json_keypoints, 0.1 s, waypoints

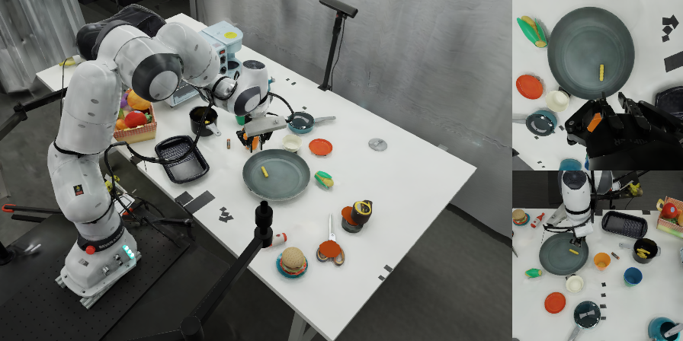R 575 -126 110, -1 -2 -100, -81 58 0, 34. Camera -273 -717 1110, 56 39 -74, 57 -82 0
{"arm": {"points": [576.2, -123.6, 230.5, 597.0, -141.9, 110.6, 552.8, -110.4, 110.4]}}

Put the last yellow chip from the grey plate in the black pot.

{"arm": {"points": [574.5, -150.9, 216.8, 597.3, -165.3, 96.8, 551.3, -137.0, 96.8]}}
